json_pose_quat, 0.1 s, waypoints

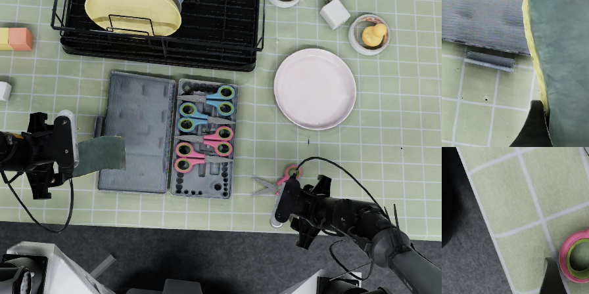R 168 -216 23, 5 17 -98, 96 -29 0, 44. L 218 236 98, 5 -35 -94, -98 -18 1, 53. Camera 144 17 864, 16 -7 -98, 8 -99 9
{"right": {"position": [0.168, -0.216, 0.023], "rotation": [0.054, -0.801, -0.592, -0.070], "gripper": 0.044}, "left": {"position": [0.218, 0.236, 0.098], "rotation": [0.118, 0.757, -0.628, 0.134], "gripper": 0.053}}

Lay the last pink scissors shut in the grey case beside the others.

{"right": {"position": [0.185, -0.201, 0.042], "rotation": [0.033, -0.749, -0.660, -0.040], "gripper": 0.074}, "left": {"position": [0.217, 0.235, 0.097], "rotation": [0.117, 0.758, -0.628, 0.132], "gripper": 0.013}}
